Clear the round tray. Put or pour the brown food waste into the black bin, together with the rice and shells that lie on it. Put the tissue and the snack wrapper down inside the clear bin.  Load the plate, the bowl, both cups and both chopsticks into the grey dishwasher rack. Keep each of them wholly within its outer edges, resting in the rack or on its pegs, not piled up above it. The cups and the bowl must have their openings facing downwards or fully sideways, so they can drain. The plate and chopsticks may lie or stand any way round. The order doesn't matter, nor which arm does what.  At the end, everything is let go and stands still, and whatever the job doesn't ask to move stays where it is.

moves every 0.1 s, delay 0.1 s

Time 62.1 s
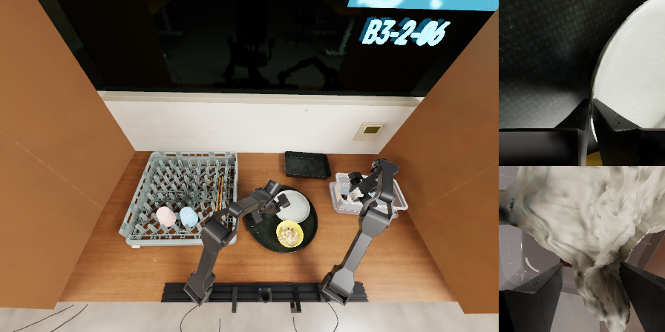C551 R639711372486599504512505401050 L540720352544588518582453533002

hold
hold
hold
R500490500502500499500 L500490504
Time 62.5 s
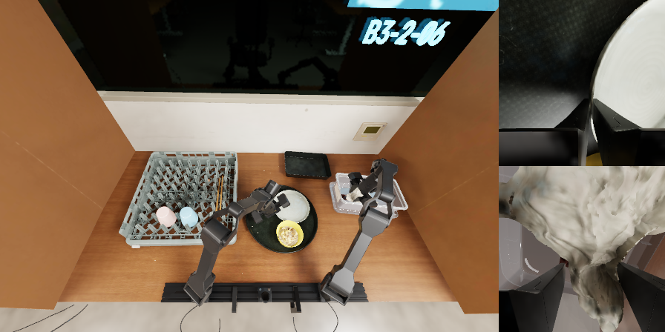C551 R639711371486599503512505401048 L540720352543588518582453532002

R500480500505500497500 L499480509
R500471500507500496500 L485471512500494500498
R499469500508500496500 L471469510499488500498
R493469496507503497500 L463469508499483501498
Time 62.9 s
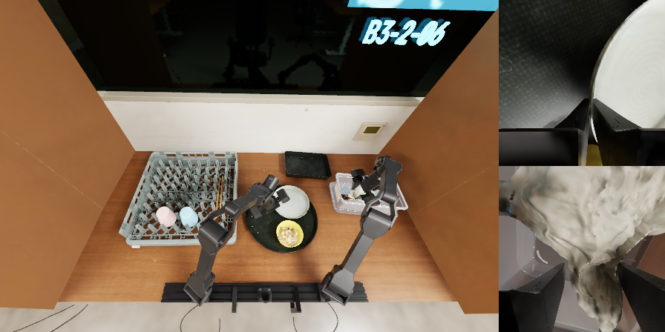C551 R639701372491599511513513402048 L535710356542588521579453538002

R488470492505506499500 L460471507500481501498
R479472485503511502500 L460472506500481500498
R473472481503514504500 L460473506499482500498
R468473478503515505500 L461472506500482500498
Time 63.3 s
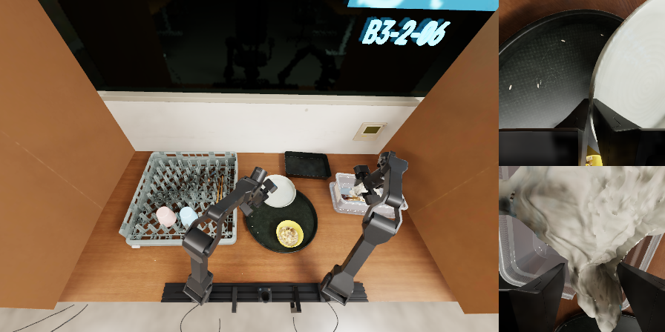C551 R632690367493598518499518402048 L520698359535589530567454558002

R468474478502514505500 L461472506500481500498
R469473478502514505478 L461473506500481500498
R469474478502514506478 L462472506500481500498
R468474478502513506486 L462472506501481499498
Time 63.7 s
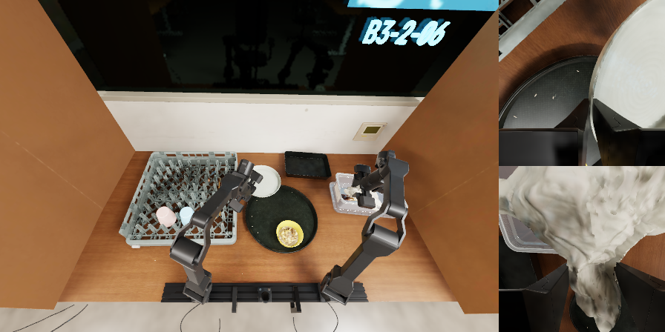C551 R619678359491597523479521405035 L504687362526589539550454573002

R469474478502513506491 L463473506501481499498
R481484487501508504491 L478484504500489500498
R494494496500503501492 L493494501500497500498
hold
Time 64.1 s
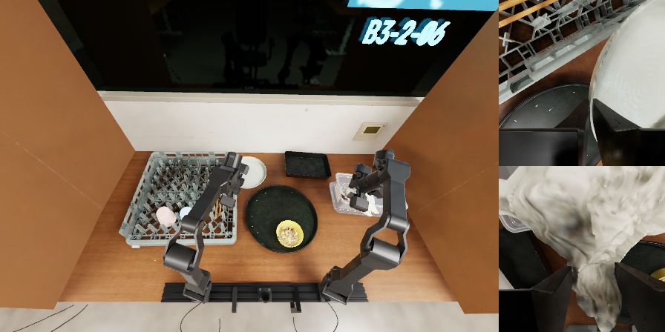C551 R611671354489596526466521408035 L495680364519588543537453580002

hold
hold
hold
R503502503500498499490
R513507511499493495490
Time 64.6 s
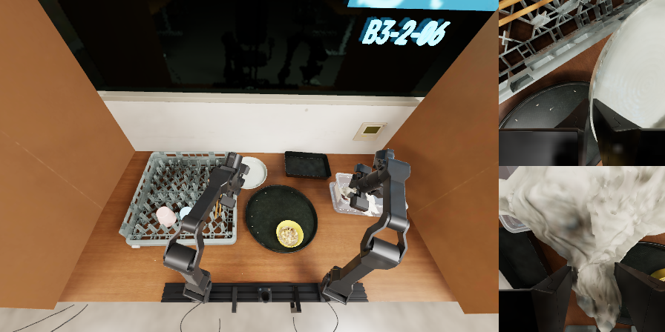C551 R611671354489596526467521408034 L495680364519588543537453580002

R525514522498488490490
R535521529496484487490
R540526532495481485490
R541530532494480485490
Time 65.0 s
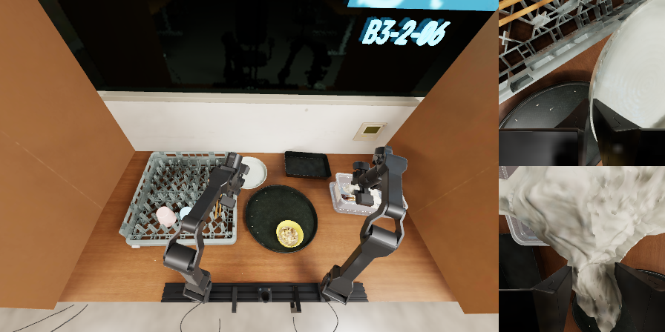C551 R624679364499598519490519402034 L495680364519588543537453580002

R538530527494481487490
R531526521494485490490
R520517513496491493490
R508507505499496497490
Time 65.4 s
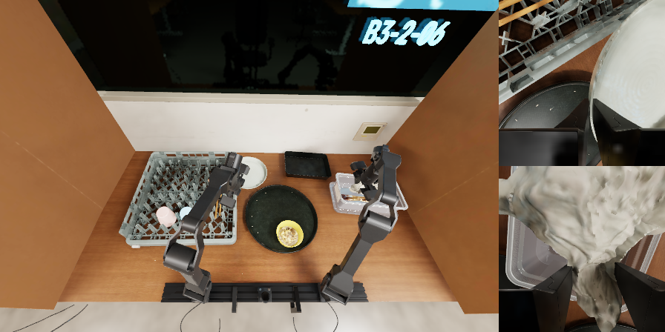C551 R637690372510599512514510402034 L495680364519588543537453580002

R501501501
hold
hold
hold
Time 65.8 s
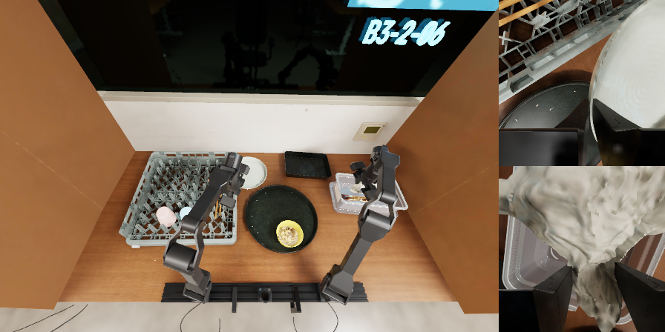C551 R637690372510599512515511402034 L495680364519588543537453580002

hold
R500498501504499506490
R501497501509498513490
R500496501512497516490
R500496502513497516490
R498501502509497513490
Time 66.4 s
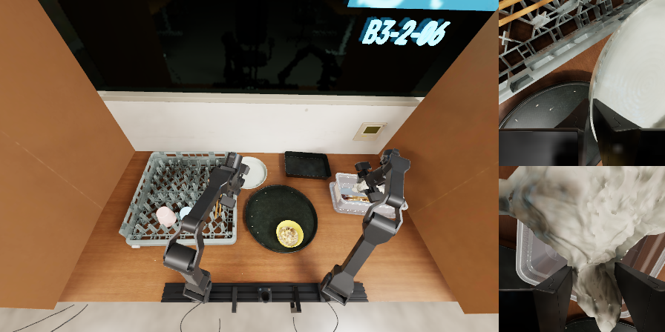C551 R638689372494597525514526404034 L495680364519588543537453580002

R500505501505498510490
R500509500500499506490
R499511501498500504490
R499512500497500502490
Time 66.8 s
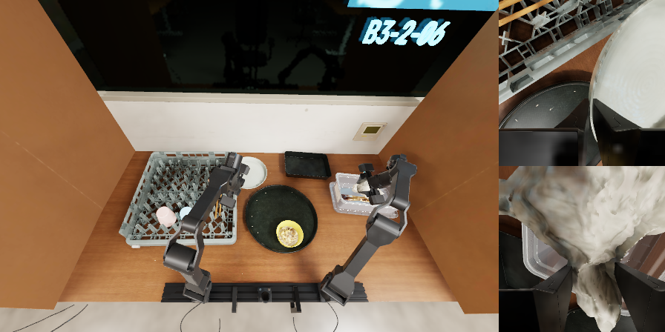C551 R638692373482593531512533406034 L495680364519588543537453580002

R500513500496500502490
R500513500496500502490
R500513500496501503490
R500512500496500503490
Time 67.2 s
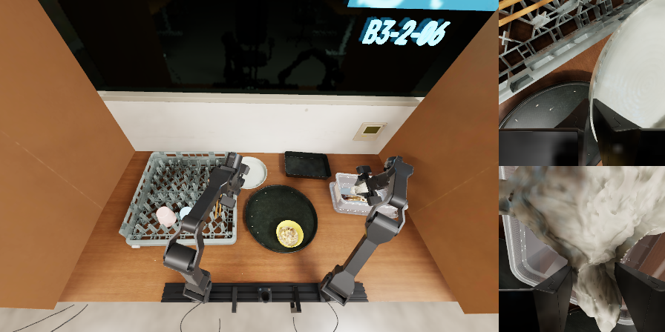C551 R637696373479594526511529405033 L495680364519588543537453580002

R500512500496500502490
R500512500496500502490
R500512501497500502490
R500512500496500503490
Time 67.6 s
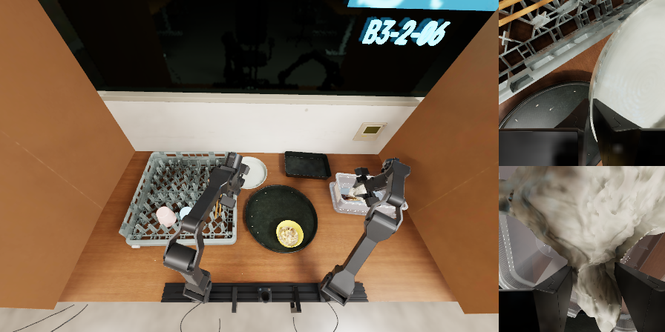C551 R637702372475595521510524403033 L495680364519588543537453580002

R500512500496500502490
R500512500496500503490
R499513500496500503490
R500507500498501501516
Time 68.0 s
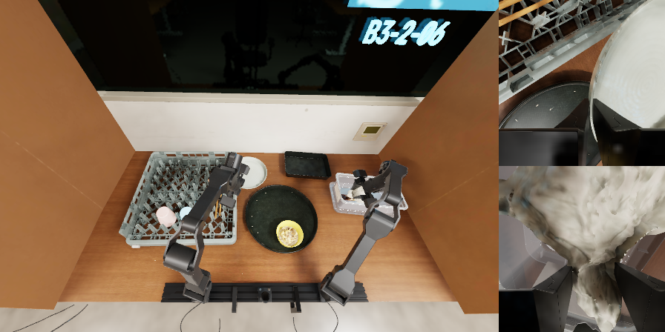C551 R637707372471595515509519402033 L495680364519588543537453580002

R500503500500500500516
R500500500500500500511
hold
hold
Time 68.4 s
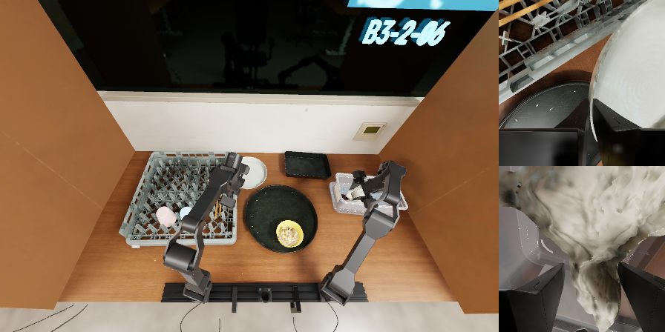C551 R637707372471595515509519402049 L495680364519588543537453580002

hold
hold
R500489500503500498500
R500477500505500497500
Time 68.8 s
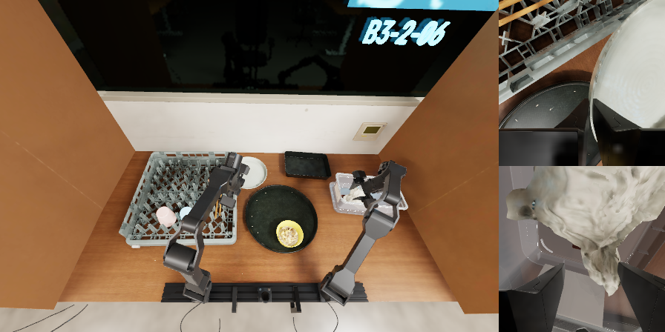C551 R637706372472595516509519402049 L495680364519588543537453580002

R499463499507502496525
R498454498509504495525
R494462495504511499513
R491473494498516504500
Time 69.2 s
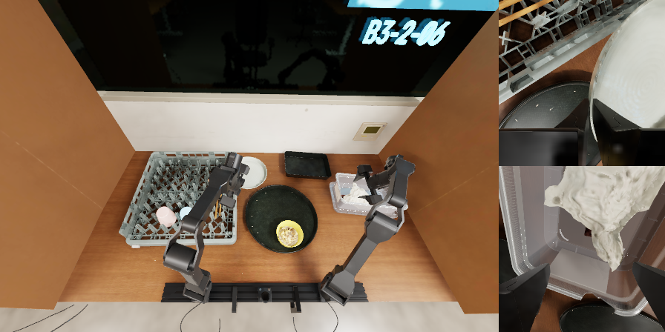C551 R637692372478594526507528404076 L495680364519588543537453580002

R493488496497511504500
R498496499499503501500
hold
hold
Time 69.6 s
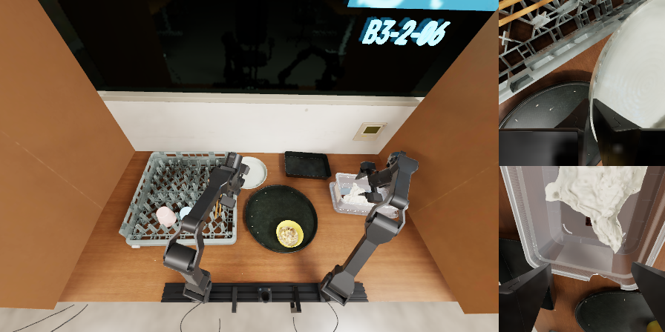C551 R635688371478594526494525403075 L495680364519588543537453580002

hold
hold
L495500504500498500498
L479502514500493500498
L457505525499487500498
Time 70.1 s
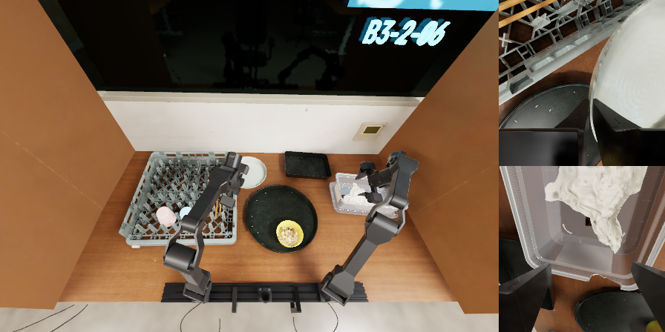C551 R635688371478594526494525403075 L493680365518588543536453581002

L434508533499482501498
L416510534499478501498
L401513529499475500498
L392516521499474500498
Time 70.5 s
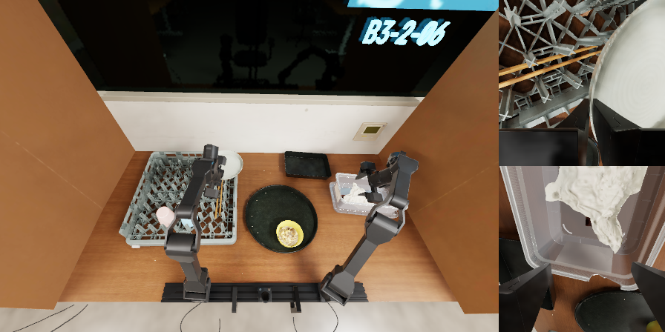C551 R635687371478594526494525403075 L460684380504589545509455589002

L390516510499474500498
L396516499499476500498
L409514492499480500498
L429513489499484500498
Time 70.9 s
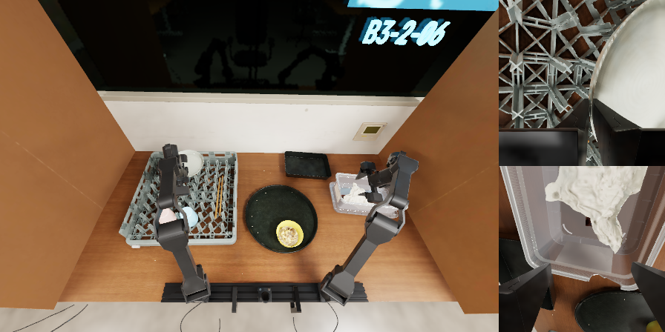C551 R635687371478594526494525403075 L418691382489590543479456587002

L458508491499491500498
L484504496499496500498
L498501500
hold
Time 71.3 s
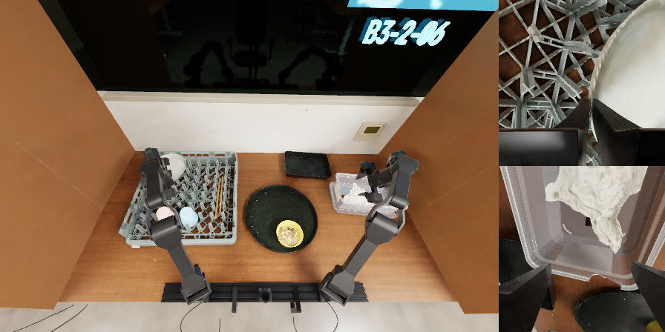C551 R635687371478594526494525403075 L408693381485590541473456586002

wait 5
R499499500
R496497500501502500500
R491495500501504501500
R486493499501506502500
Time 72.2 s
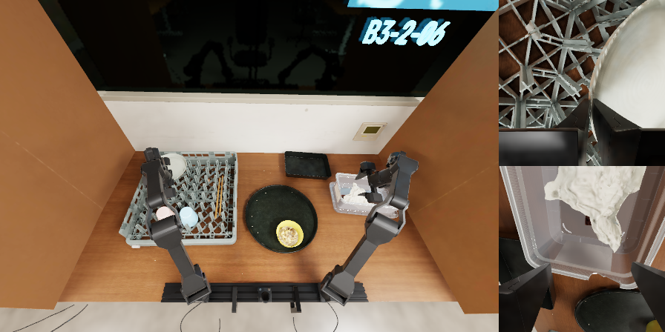C551 R634687371478594527493526404075 L408693381485590541472457586002

R482491498501508502500
R479489497501509502500
R475488496502511503500
R471488493502512504500
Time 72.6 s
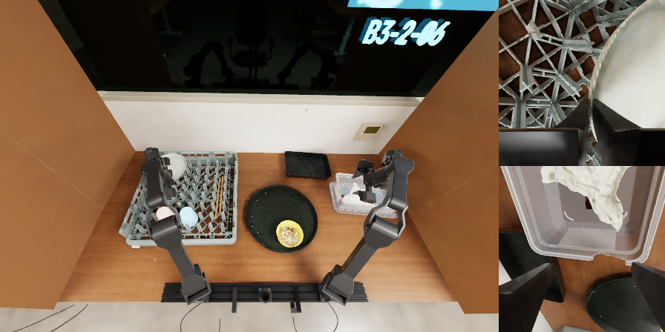C551 R625682370480593531479527406075 L408693381485590541472457586002

R468490491502513505500
R466490489503514505500
R465491486503515506500
R464493482503515508500
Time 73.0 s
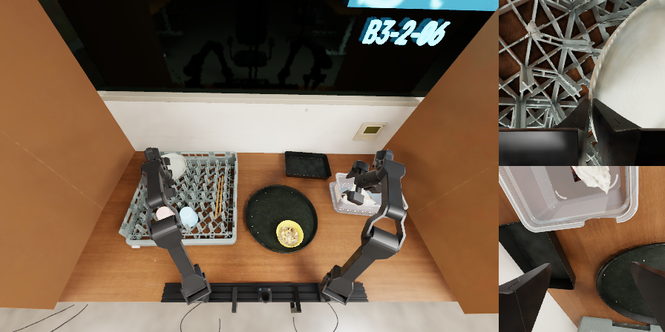C551 R611678366480590539460529413075 L408693381485590541472457586002

R463496479503515509500
R463500476504515510500
R464502474504516510500
R464505473503515511500
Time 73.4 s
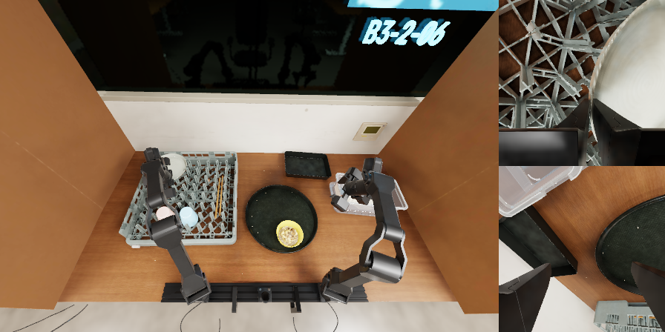C551 R596677357479585548439527426075 L408693381485590541472457586002

R467509472503515513500
R469512470503514514500
R471515470502514514500
R473517471502513514500
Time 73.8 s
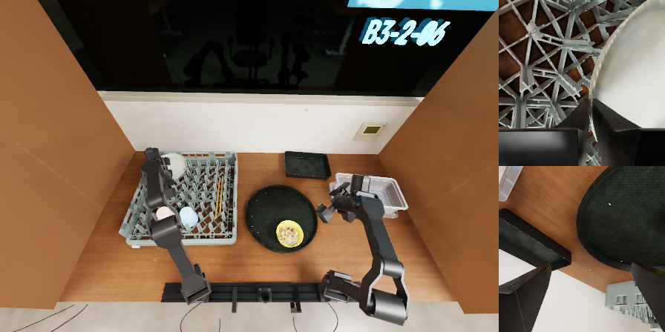C551 R582682346475579556421517441075 L408693381485590541472457586002

R476520472502512515500
R478521474501511515500
R480522475501510514500
R483522477501509513500
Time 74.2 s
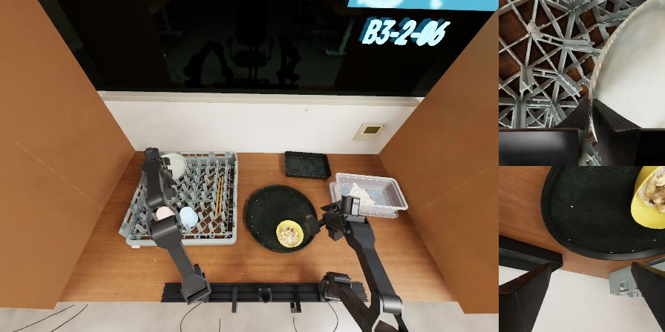C551 R574689337471573562412504454075 L408693381485590541472457586002

R486521480500508513500
R488520483500507513500
R489519486500506511500
R491517488500505509500
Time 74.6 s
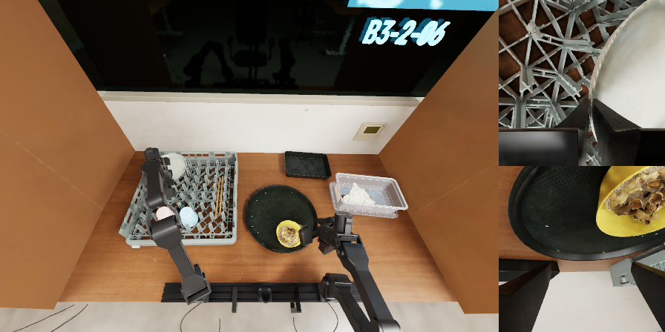C551 R567698329465566567407487465075 L408693381485590541472457586002

R493513491499503507500
R496509494499502505500
R498505496500501503500
R499502498
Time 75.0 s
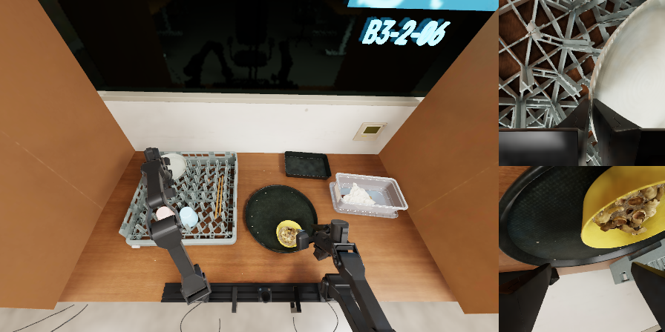C551 R565702326463564568407481468075 L408693381485590541472457586002

hold
hold
hold
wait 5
R499504502500500501460 L500502500
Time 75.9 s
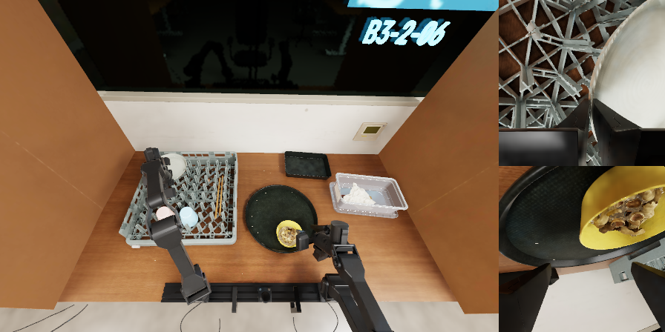C551 R565702326463563568407480468075 L408693381485590541472457586002

R498508503500500500460 L500504500
R498511503500500500466 L500506500
R498512503500500500488 L500505500
R499512504500501500507 L500505500
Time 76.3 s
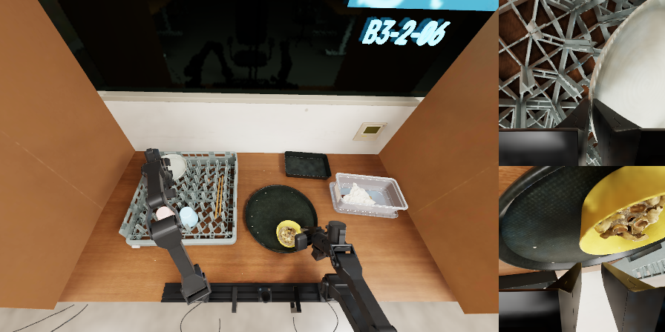C551 R565706327463563568407480468027 L408695380485590541472457586002

R499511504 L500505500
R499511503 L500504500
R499511503 L500504500
R499511503 L500503500
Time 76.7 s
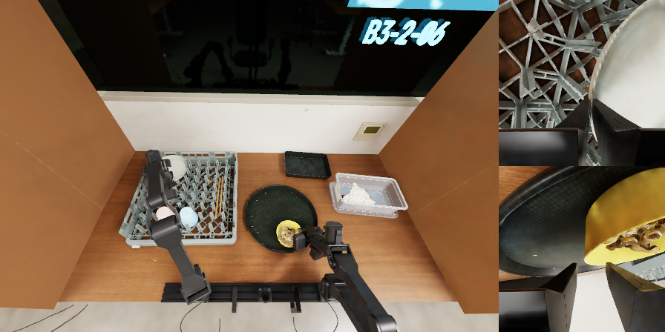C551 R564710329463563568407480468027 L408697380485590541472457586002

R499511503 L500504500
R499509503 L500503500
R499507502 L500502500
R500503501499499500473 L500501500500500500515
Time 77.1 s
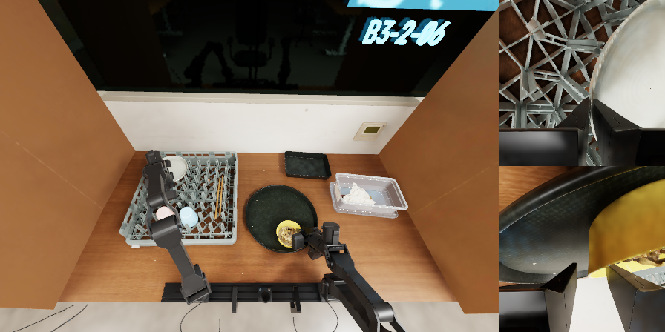C551 R564714330463563569407480468027 L408698380485590541472457586002

R500502500499500500473 L500501500500500500515
R500500500500500500489 L500501500500500500513
hold
hold
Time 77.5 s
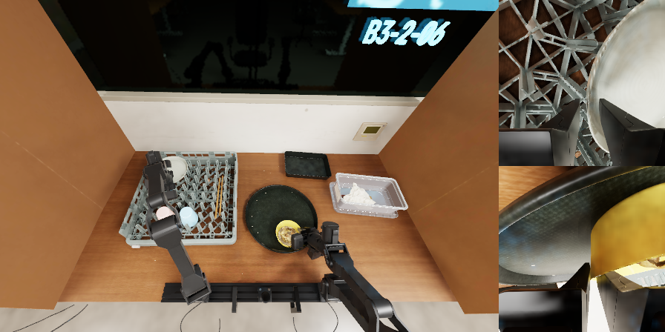C551 R563714330463563568407479468004 L408698381485590541472457586017

hold
hold
R500491499 L501491495
R500482499 L502482491
R503472507500501499496 L495471477501497500500
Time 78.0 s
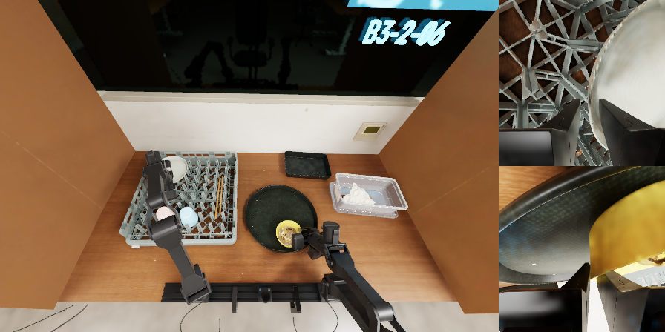C551 R564711329463564568407479468004 L408695379485590541472457586017

R505468514 L489467465501493500500
R510466526502503498496 L484467458500491500533
R514467535502503497496 L485468459499491500533
R515466540502503496496 L485468460500491500520
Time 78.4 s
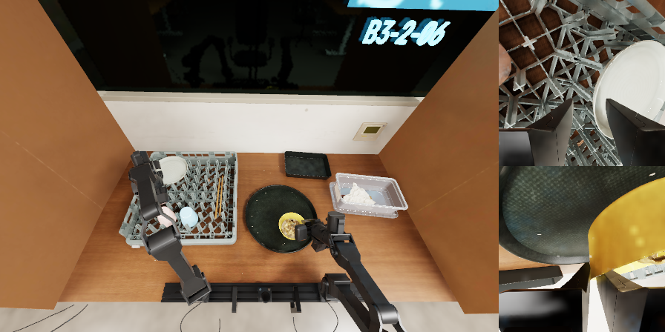C551 R568699338467564569406482471004 L403681364481590539463457582051

R514466540501502496496 L484467460500491500500
R514467540501501496496 L485467460500490500500
R515467540501501496496 L485467460500489500500
R515467539501500496496 L485467460500489500500
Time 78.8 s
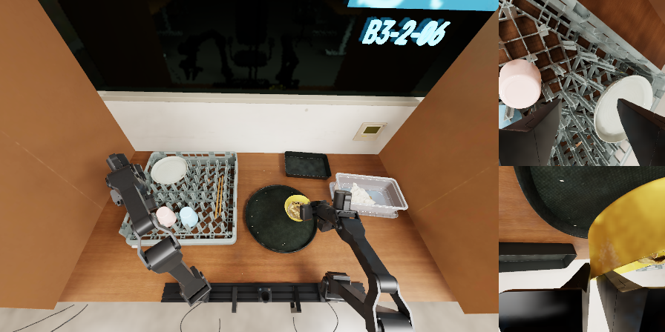C551 R574686354472565570404488473004 L396668348476590536452456576051

R514467539501500496496 L484468460500489500500
R515467539501500496496 L484468459500488500500
R514466539501499496496 L484467460500488500500
R509479523 L491480476500493500500
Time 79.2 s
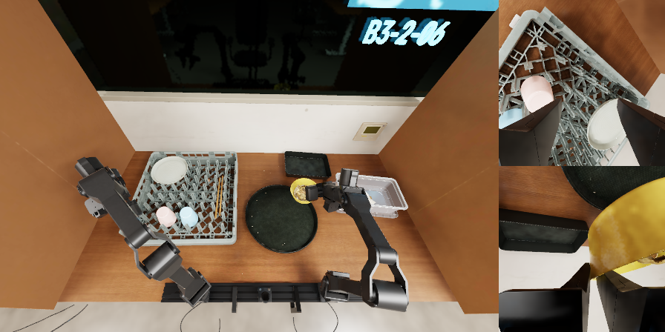C551 R580674370475567570404493473004 L389655332470590532440456567051

R503492508 L498493493
L501501501
hold
hold
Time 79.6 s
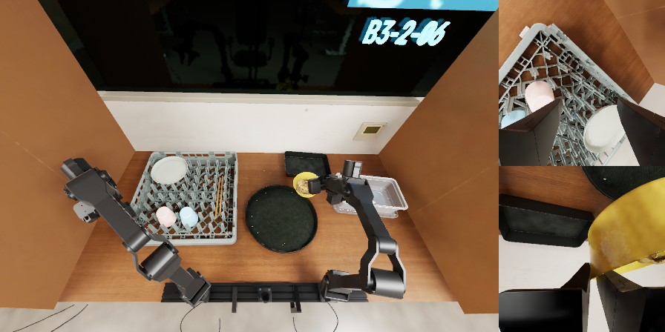C551 R581672372476567570404494472004 L388653330469590531439456566051

hold
hold
R501499503
R502497512
R506495525501501500496
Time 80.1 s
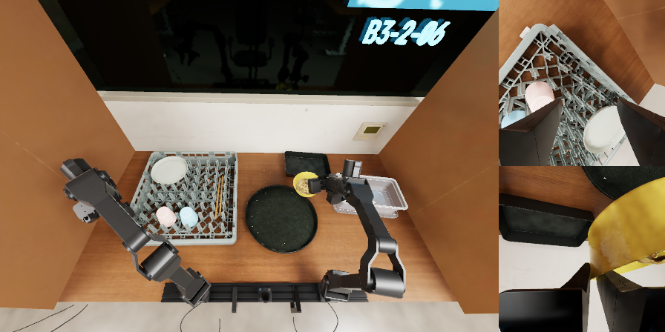C551 R582672373475567570404494472004 L388653330469590531439457566051

R510495537502502500496
R513497547502502500496
R516499555503502500496
R519504559503503500496
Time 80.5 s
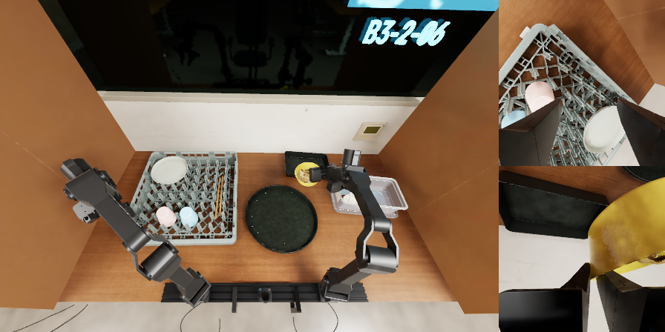C551 R587671391477565572403494474004 L388653330469590531439457566051

R521510561503503499496
R521515561503503499496
R522520558503503499496
R522524553502502500496
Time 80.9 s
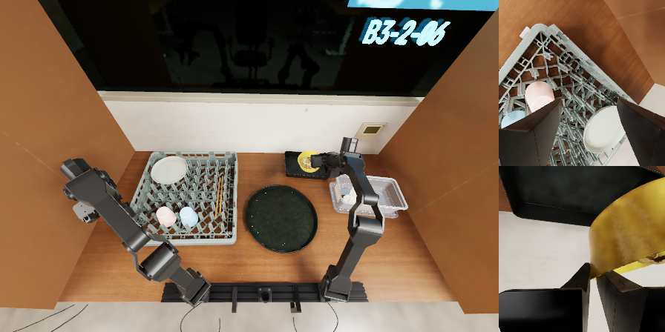C551 R596678415481563575402496478004 L388653330469590531439457566051

R522526547502502500496
R519526539502502500496
R516524530502502499496
R511519521
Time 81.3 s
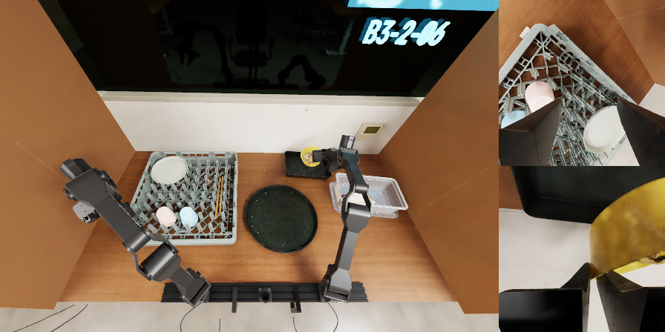C551 R605690430483561577402497481004 L388653330469590531439457566051

R507510512
R503502505
hold
hold
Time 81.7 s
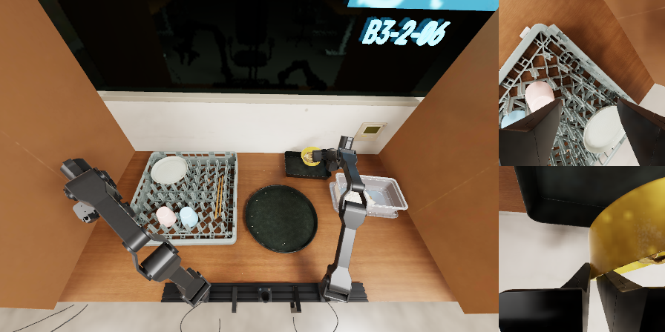C551 R607693433484561577402497482004 L388653330469590531439457566051

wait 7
R500498501504498493496
R499497502508495487496
R498497501508493484496
R499497501508494483496
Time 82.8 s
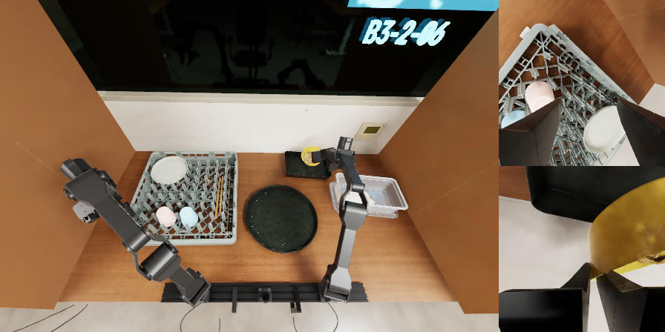C551 R606692434487557581404512476004 L388653330469590531439457566051

R497497501508495483496
R497498501507495483496
R497498500507495482496
R497497500507495482496
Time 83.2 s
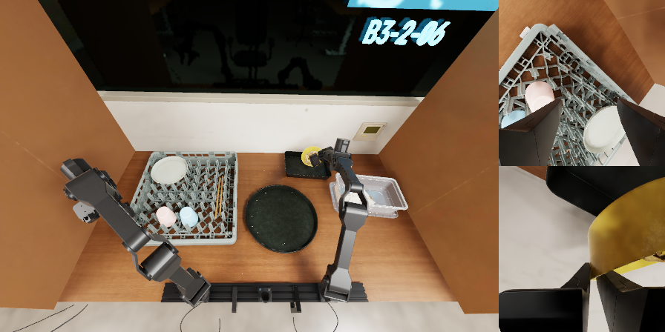C551 R605691434493552585412538470004 L388653330469590531439457566051

R497497500508495483496
R496498499508494483496
R495499499508495483496
R495498499508495483496
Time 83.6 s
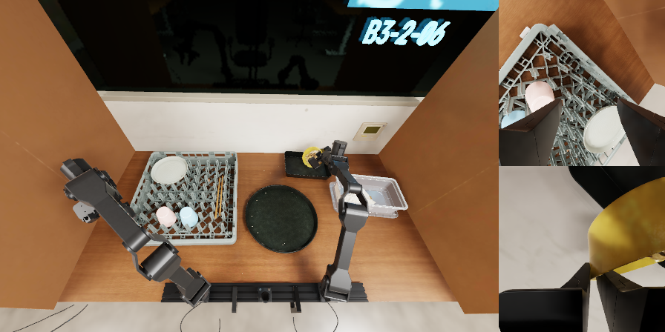C551 R604690434497544590427561468004 L388653330469590531439457566051

R495498498508496483496
R495499498508496483496
R494498498508497482496
R495498497508497482496
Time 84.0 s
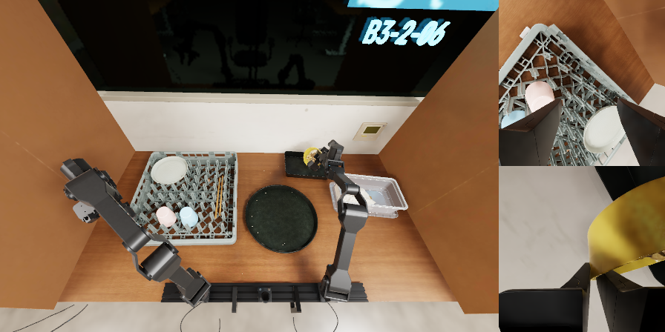C551 R602689434501534594446579471004 L388653330469590531439457566051

R494498497508497482496
R493500498508497483496
R494501498507498482496
R493500497506498481496
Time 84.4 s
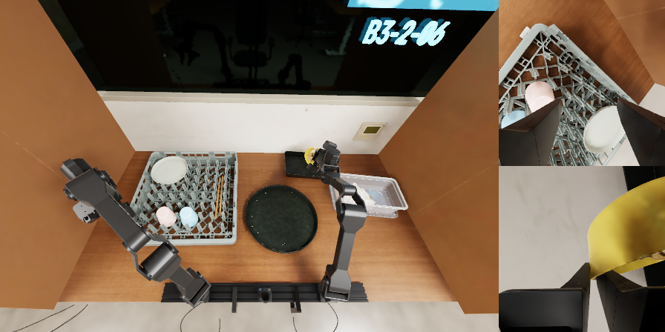C551 R599688433504524597469593478003 L388653330469590531439457566051

R493501497505498481497
R493501497505498482497
R493501497506498481496
R493502497505499481497
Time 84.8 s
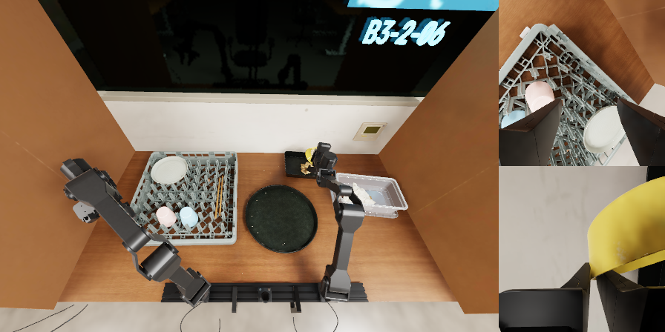C551 R596688432505516599496599484003 L388653330469590531439457566051

R493503497505499481497
R492502497505499481497
R492503497504499481497
R491503498503498481497
